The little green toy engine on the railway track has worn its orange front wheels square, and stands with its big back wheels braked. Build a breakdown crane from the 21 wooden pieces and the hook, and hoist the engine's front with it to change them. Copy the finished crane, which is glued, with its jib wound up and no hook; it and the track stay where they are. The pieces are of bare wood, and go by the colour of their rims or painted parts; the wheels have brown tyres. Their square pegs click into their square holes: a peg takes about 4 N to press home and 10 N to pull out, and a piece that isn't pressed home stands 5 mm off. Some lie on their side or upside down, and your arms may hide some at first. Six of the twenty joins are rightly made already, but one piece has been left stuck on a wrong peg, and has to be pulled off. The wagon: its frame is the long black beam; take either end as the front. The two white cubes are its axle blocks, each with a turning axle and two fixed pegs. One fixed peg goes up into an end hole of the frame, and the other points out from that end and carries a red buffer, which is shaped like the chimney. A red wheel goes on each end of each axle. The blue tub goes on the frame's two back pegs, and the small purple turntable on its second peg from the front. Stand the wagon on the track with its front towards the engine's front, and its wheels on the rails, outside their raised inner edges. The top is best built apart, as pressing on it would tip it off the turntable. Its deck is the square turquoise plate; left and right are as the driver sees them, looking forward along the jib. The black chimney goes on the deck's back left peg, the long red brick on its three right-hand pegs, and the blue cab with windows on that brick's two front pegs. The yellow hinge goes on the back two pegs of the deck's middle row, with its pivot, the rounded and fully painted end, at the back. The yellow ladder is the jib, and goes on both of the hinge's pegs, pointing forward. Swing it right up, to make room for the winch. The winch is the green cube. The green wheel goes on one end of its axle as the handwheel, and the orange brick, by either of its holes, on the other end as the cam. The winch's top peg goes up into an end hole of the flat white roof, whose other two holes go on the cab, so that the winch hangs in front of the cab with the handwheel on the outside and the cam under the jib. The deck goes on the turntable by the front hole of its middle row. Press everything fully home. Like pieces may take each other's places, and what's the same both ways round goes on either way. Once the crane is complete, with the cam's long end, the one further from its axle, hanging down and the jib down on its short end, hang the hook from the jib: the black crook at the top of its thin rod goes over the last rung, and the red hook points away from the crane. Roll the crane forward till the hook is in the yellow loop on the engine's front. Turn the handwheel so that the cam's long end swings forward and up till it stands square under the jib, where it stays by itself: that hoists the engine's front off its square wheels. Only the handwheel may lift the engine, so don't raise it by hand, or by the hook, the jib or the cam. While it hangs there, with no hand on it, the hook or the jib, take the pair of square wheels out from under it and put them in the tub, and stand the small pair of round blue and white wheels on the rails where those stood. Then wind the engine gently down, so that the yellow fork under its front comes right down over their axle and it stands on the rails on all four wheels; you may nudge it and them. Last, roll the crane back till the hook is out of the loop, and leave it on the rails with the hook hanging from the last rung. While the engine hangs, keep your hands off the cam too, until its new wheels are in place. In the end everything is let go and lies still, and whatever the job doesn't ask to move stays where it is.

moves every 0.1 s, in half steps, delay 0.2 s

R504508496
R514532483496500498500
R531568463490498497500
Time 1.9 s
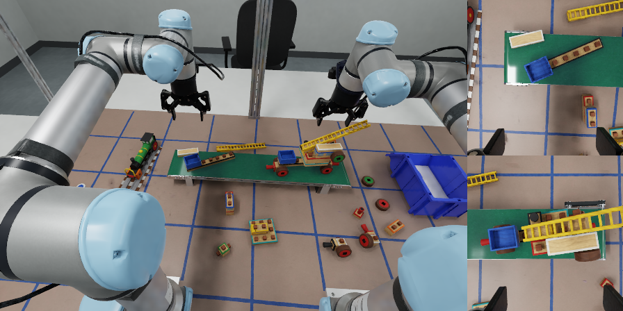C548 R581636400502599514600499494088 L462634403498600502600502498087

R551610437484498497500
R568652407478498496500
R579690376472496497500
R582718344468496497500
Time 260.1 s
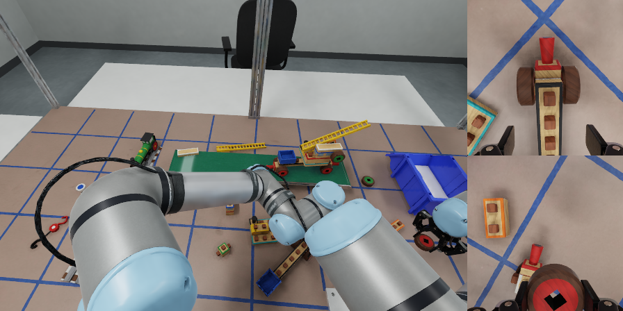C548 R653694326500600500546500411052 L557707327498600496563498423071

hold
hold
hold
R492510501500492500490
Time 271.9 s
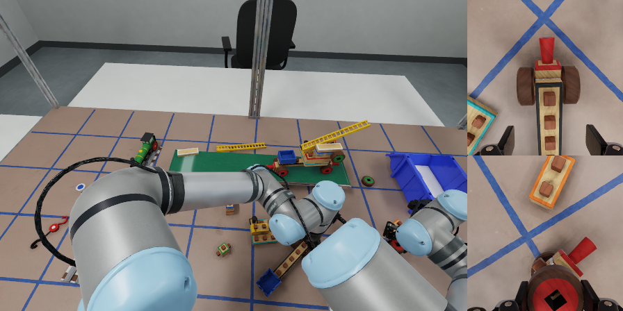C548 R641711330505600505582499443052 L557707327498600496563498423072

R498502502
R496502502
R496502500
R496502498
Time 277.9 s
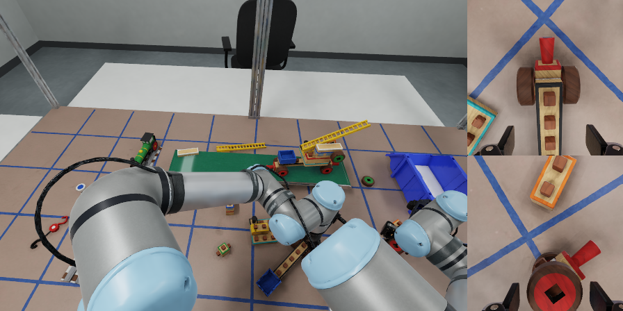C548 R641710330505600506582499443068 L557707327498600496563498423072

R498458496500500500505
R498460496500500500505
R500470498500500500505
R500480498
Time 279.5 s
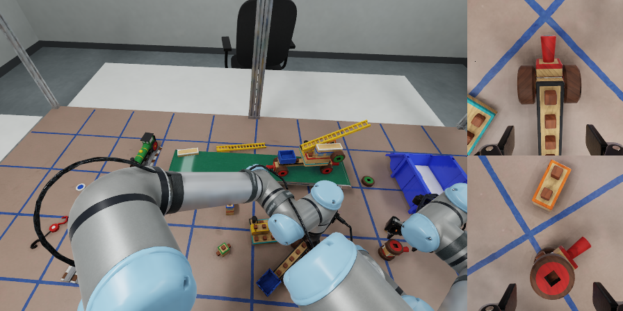C548 R640703329505600506582499443073 L556708326499600495565497424072

L367524448436378486500
L363518432424362485500
L372508419416352485500
L390498414412352486500
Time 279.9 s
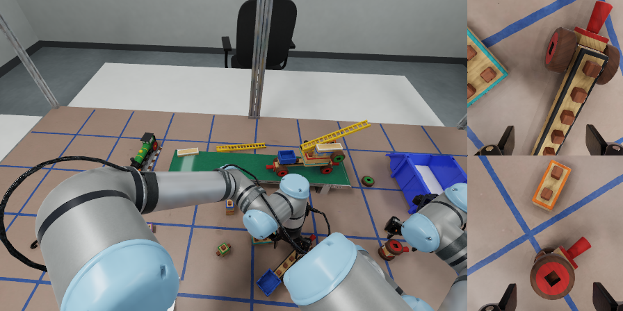C548 R640703329505600506582499443073 L543711323509597477587481455072

L410490414413358488500
L433484422419372487500
L452482436429392488500
L470484453445420491500
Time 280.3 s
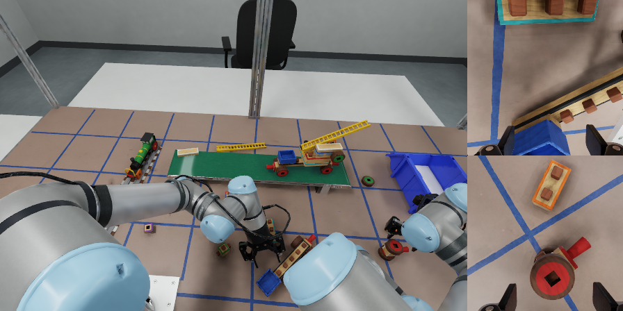C548 R640703329505600506582499443073 L528711313535584458594472521072

L483488471463448493500
L490492483480470496500
L495496492490484497500
L498498496496492498500
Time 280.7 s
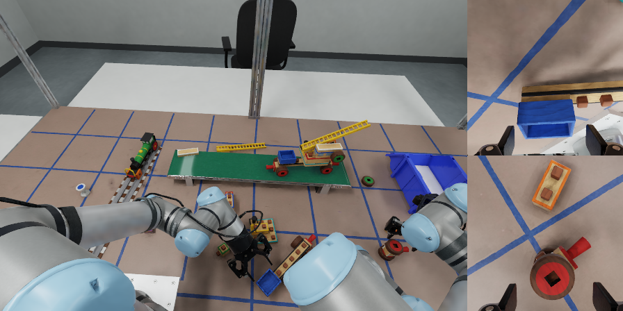C548 R640703329506600506582499443073 L524709307554571455577479560072

hold
hold
hold
hold
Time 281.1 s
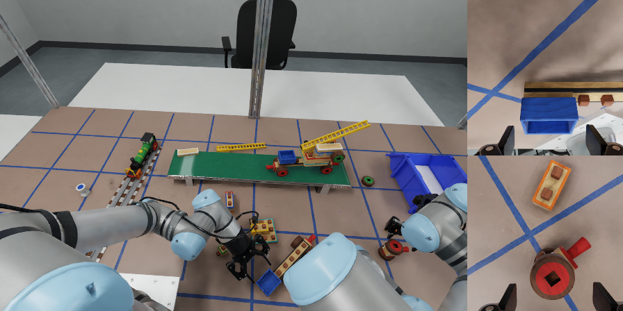C548 R640703329505600506582499443073 L523709306557569456574480564072

hold
hold
L508508495500500500512
L513516489500500500512
L517522484500500500512
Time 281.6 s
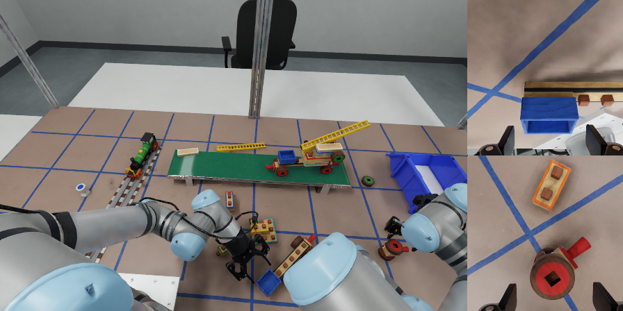C548 R640703329505600506582499443073 L523709306557569456574480565072

L522526480498500500512
L524530480498500500505
L522526482
L522528482
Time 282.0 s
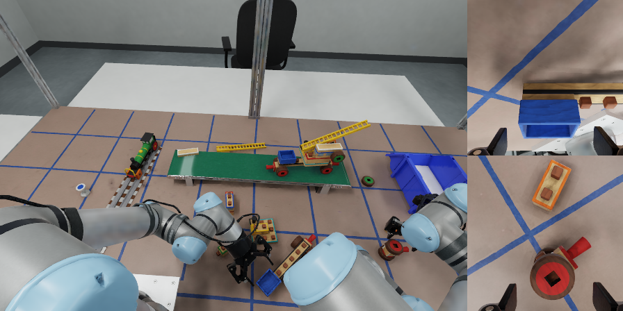C548 R640703329505600506582499443073 L525711305558569456573480565084

L520526482
L520526482
L517520484
L515518487
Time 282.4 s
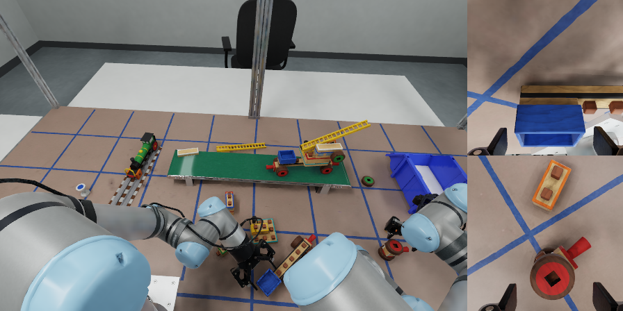C548 R640703329505600506582499443073 L528714303558569456573480565084

L513516489
L509514491
L507512491
L505508493500502500460
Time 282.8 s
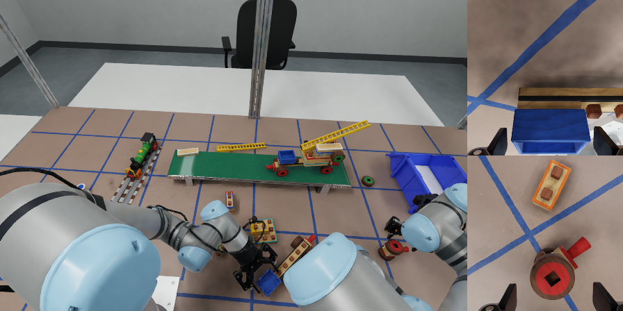C548 R640703329505600506582499443073 L530717301558569456573480565084

L504504496500502500460
L502502496500502500460
hold
L502502500500500500460
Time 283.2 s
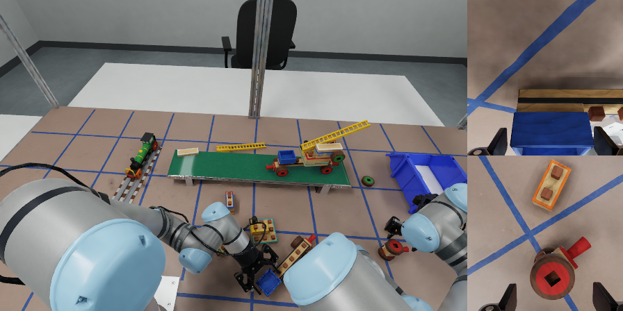C548 R640703329505600506582499443073 L530718300558569456574480565079

L500502500500500500460
L500502500500500500460
L500502500500500502460
hold
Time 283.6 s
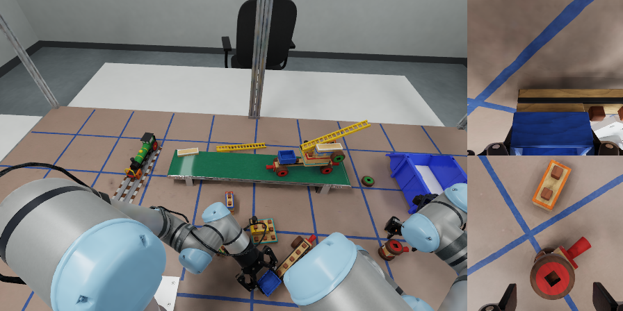C548 R640703329505600506582499443073 L531718300558569456574480565064

hold
hold
hold
L498496500
L498490500
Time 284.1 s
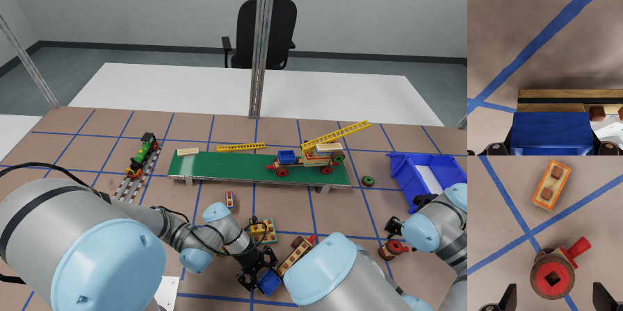C548 R640703329505600506582499443073 L531718300557569456574480565064

L498478500
L500468500
L500470502
L502464502
L500462502
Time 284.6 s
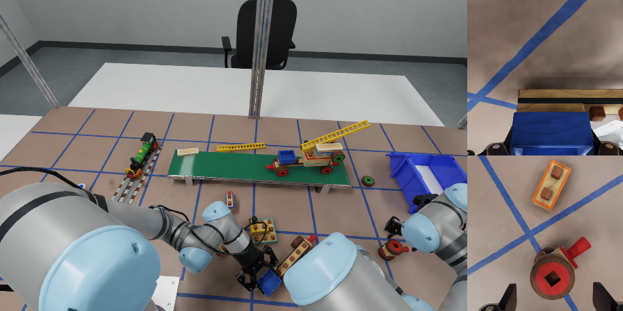C548 R640703329505600506582499443073 L531716300557569456574481565064

L500468502
L500476502
L500484502
L500490502
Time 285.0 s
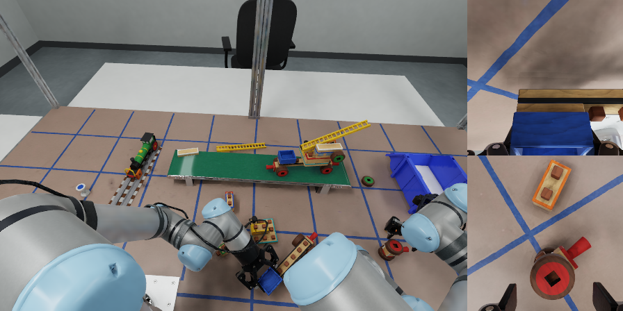C548 R640703329505600506582499443073 L531712300557569456574481565064

L500494502
hold
hold
hold
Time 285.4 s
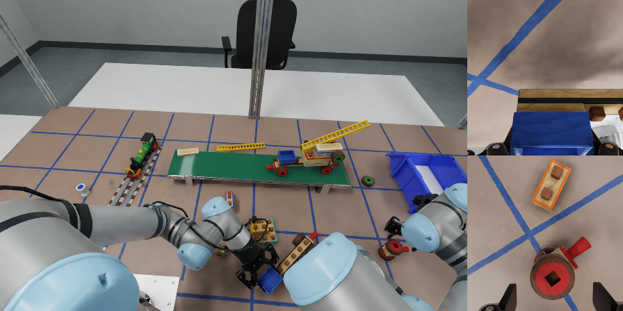C548 R640703329505600506582499443073 L531710300557569456574481565064

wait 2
R500500500498504504500
R504502500495512512500
R510504501490526525500
R520508502486544541500
R530512501479560556500
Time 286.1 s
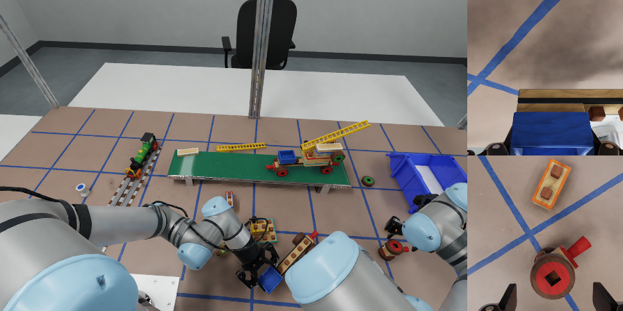C548 R640703329504600505581500442073 L531710300557569456574480564064

R540516502472574569500
R548520502465584577500
R556522503459588582500
R560526503453590583500
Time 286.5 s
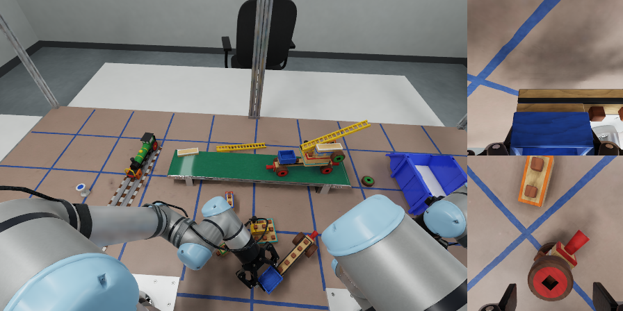C548 R643704330483599499566510425073 L531710300557569456574480565064

R562528502453586581500
R560528503454576572500
R552526501459564562500
R542520500468548547500
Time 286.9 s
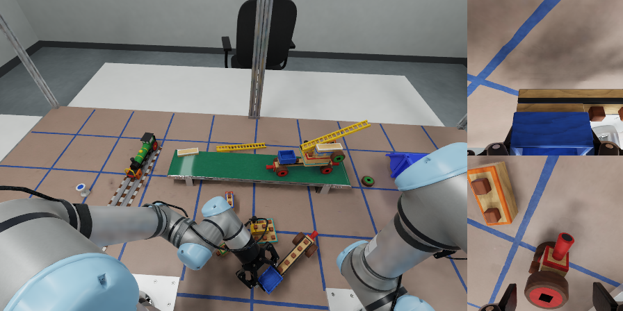C548 R650707330450586494531512406073 L531710300557569456574480565064

R528514499479532532500
R518508498488518519500
R510504497495510511500
R506502497498506504500
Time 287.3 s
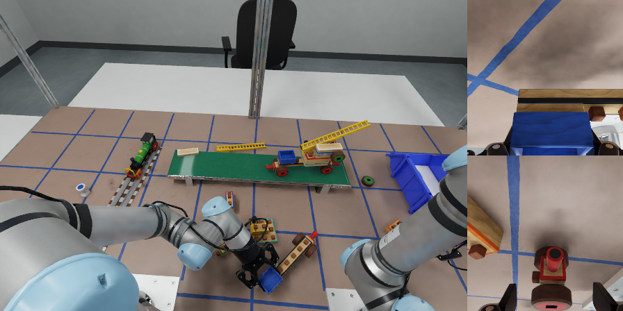C548 R655709330431573496508502400073 L531710300557569456574480565064

R504502498
R504502498
hold
hold
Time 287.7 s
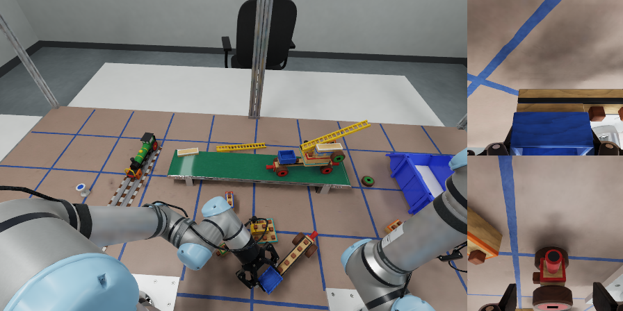C548 R655710330429571497505500400073 L531710300557569456574480565064

hold
hold
hold
hold
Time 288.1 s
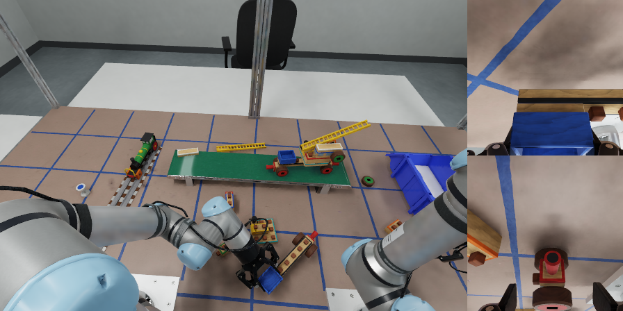C548 R656710330429570497504500400073 L531710300557569456574480565064

R490508501500498500479
R482516500500498500479
R478520500500498500479
R472524501
R468528501500498500486
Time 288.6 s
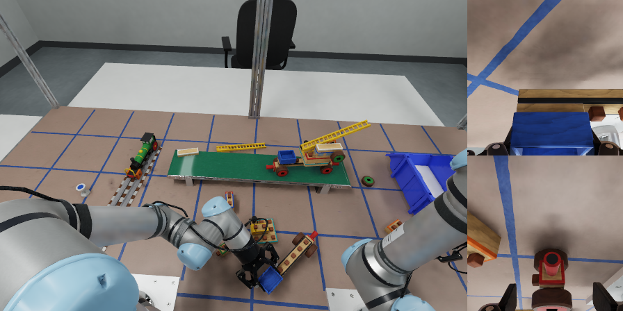C548 R655711330429571497504500400069 L531710300557569456574480565064

R472526501
R472526501
R472526501
R472526501
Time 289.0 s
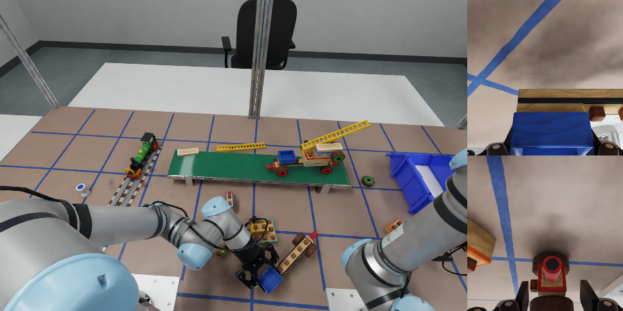C548 R652714330429571497504501400051 L531710300557569456574480565064

R478520502
R480516502
R482514502
R486512501
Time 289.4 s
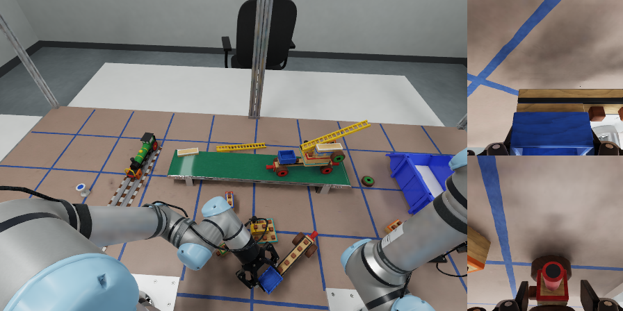C548 R649717329429571497505501400052 L531710300557569456574480565064

R488510501
R490506501498500500460
R494504503498500500460
R496502502500500500460
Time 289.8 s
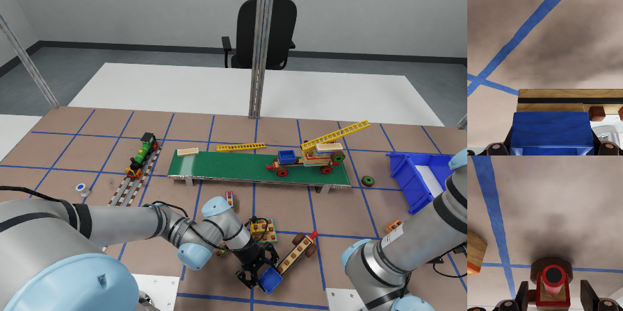C548 R648718329429571497505501400052 L531710300557569456574480565064

R496502502
R496500502500500500460
R498500502500498500469
R498500502500498500470
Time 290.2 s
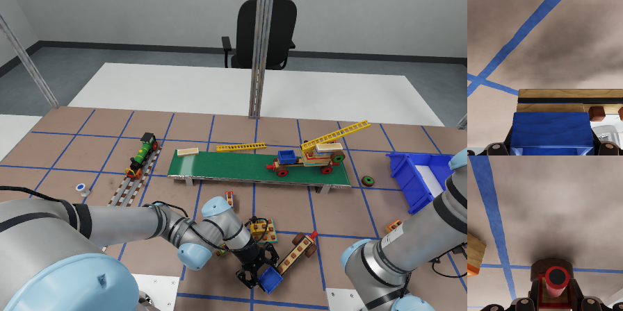C548 R647719330429571497504500400031 L531710300557569456574480565064

R498500500500498500470
hold
hold
hold
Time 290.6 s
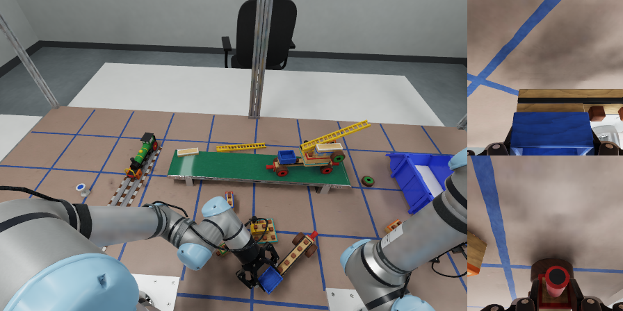C548 R647719330429571497505500400031 L531710300557569456574480565064

hold
R500494500
R500490500
R500478500
R500466500
R502468500
R502464500
R502460500
R502466500
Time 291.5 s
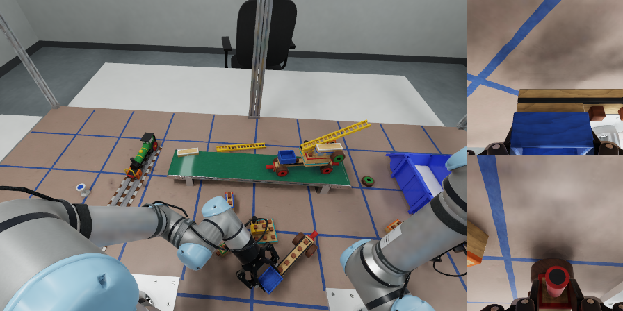C548 R647716330429570497505500400031 L531710300557569456574480565064

R502474500
R502484502
R502490502
R502494502
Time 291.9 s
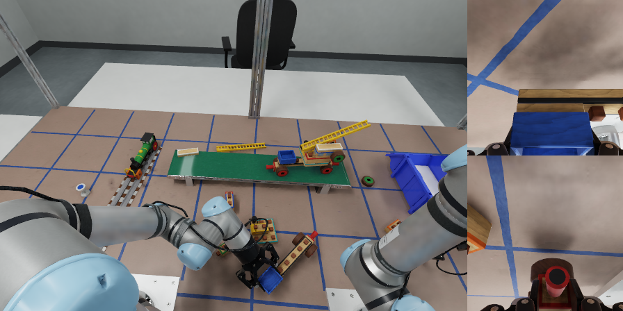C548 R647712330429570497505500400031 L531710300557569456574480565064

R500496500
hold
hold
hold
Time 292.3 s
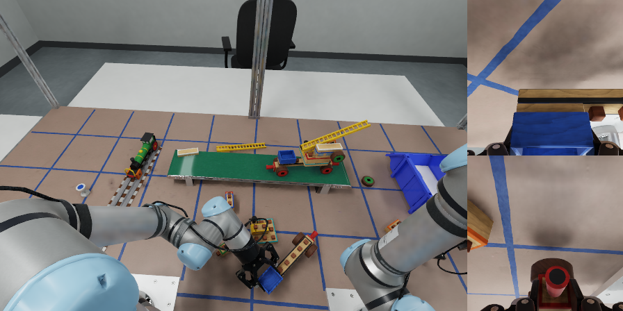C548 R647711330429570497505500400031 L531710300557569456574480565064

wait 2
R496484504500496500490
R489442513498484502490
R474384524496470504490
R457330530496458504490
R442304529494452505490
R442322523496456504490
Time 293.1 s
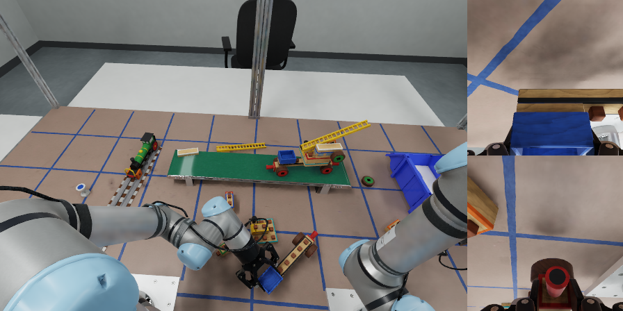C548 R646705331429570492511500401031 L531710300557569456574480565064

R453368514496468502490
R468418507498480502490
R482456504500490502490
R492478501
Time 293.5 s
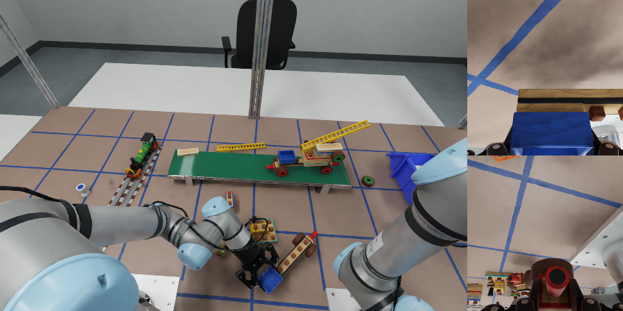C548 R639685334430569478528498404031 L531710300557569456574480565064

R498490500
R500494500
hold
hold
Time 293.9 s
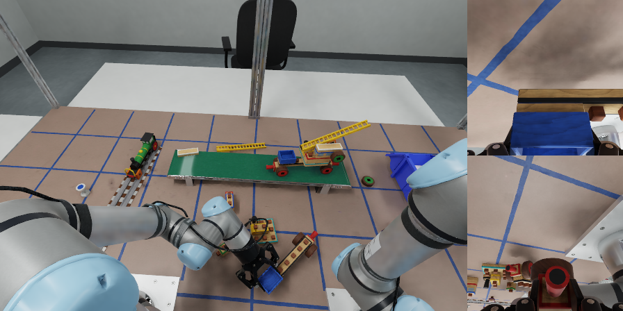C548 R638681334431568476531498405031 L531710300557569456574480565064

hold
R498498504498496500490
R491488511498484500490
R480472524496468502490
R467454537492446505490
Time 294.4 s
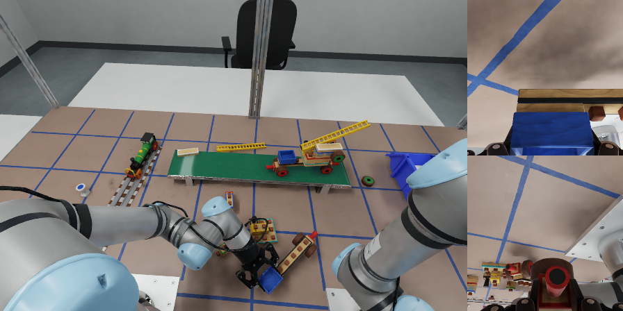C548 R638680334431568476532499405031 L531710300557569456574480565064

R451434553491426507490
R432416568489406509490
R413400582485392509490
R392390590483380512490
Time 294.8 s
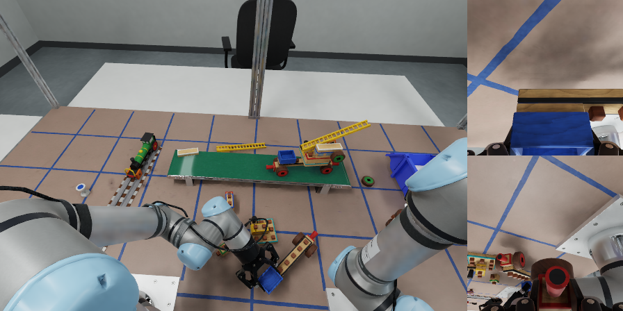C548 R634675338436566461549497413031 L531710300557569456574480565064

R374384596481372512490
R356382593481368510490
R341384589479368510490
R334390579479372508490
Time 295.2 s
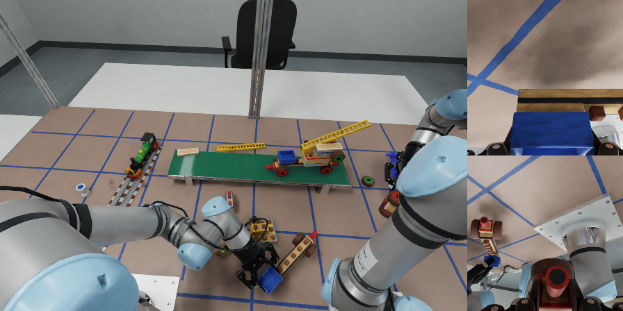C548 R623662349459561432584496446031 L531710300557569456574480565064

R335400567478382506490
R346412552480396506490
R367430538484414503490
R398450525488436503490
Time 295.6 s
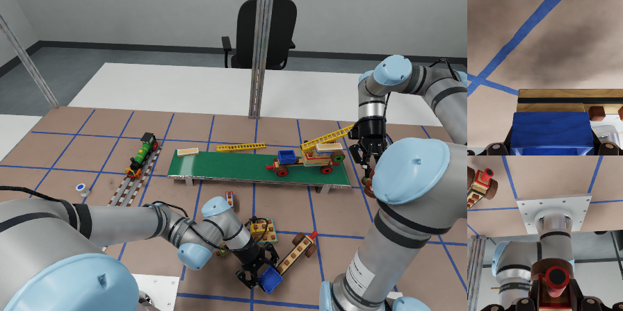C548 R604649359499553415600497497031 L531710300557569456574480565064

R431468516492458501490
R461484510496476500490
R478492504498488500490
R490498503
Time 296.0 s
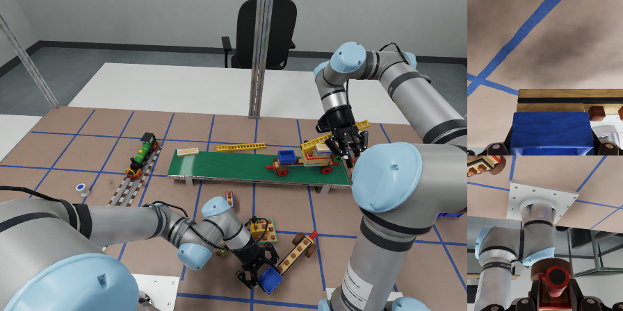C548 R590641362523549416597498526031 L531710300557569456574480565064

R496500502
hold
hold
hold
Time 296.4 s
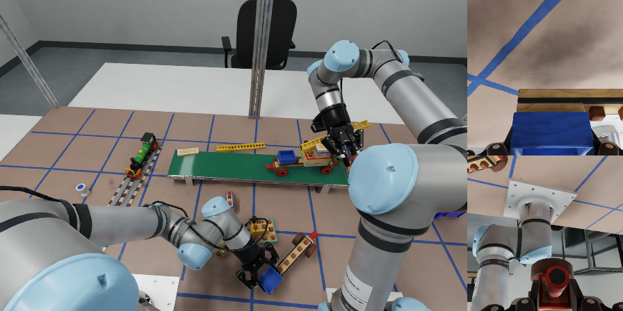C548 R589640363526549417596499529031 L531710300557569456574480565064

L502498502502502498490
L509492513509506493490
L521482528519514488490
L535466549532524481490
L548452568546534476490
L560434585560544471490
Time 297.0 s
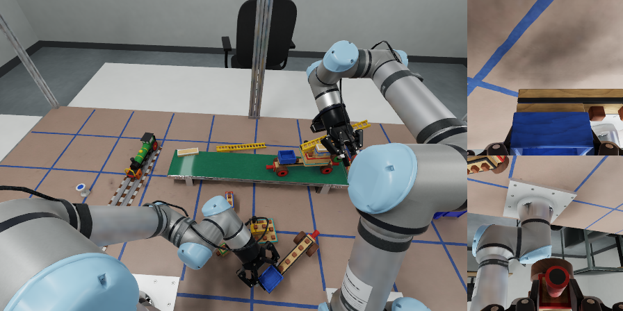C548 R589641363527548417595499530031 L532709302557569457575477562064

L571418598573554465490
L582400609583562460490
L591382616593568457490
L597366620599572457490
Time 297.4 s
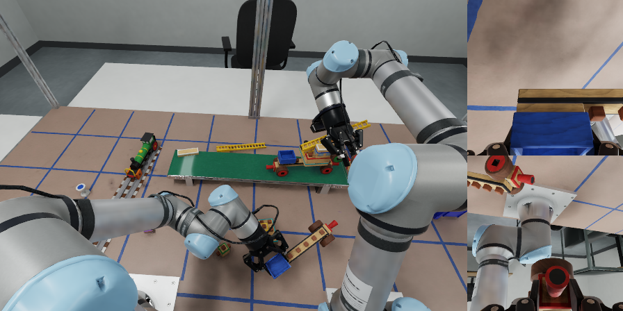C548 R589641363527548417595499530031 L538702311559572463580456541064

L601352619603574459490
L603338615607576460490
L602330607609576462490
L599322599609574464490
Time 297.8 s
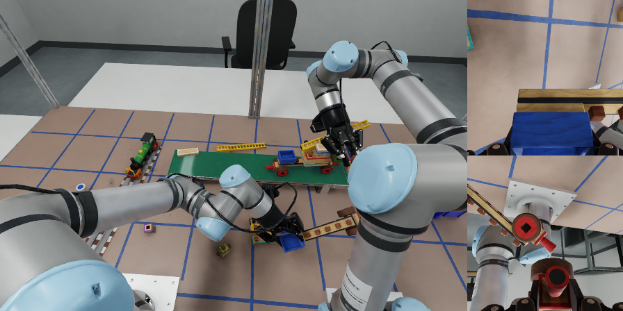C548 R589641363527548417595499530031 L549688325563574474575434496064

L592320590605570466490
L585322579602564471490
L576330567594558475490
L567344554586552478490
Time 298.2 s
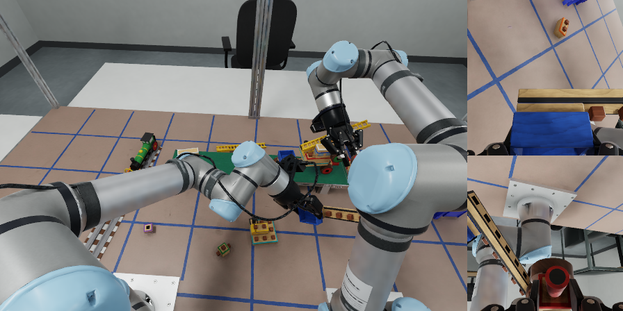C548 R589641363527548417595499530031 L561667338568572487556438445064

L556362543575544483490
L545386532561534486490
L532416523543524490490
L521444514528516493490
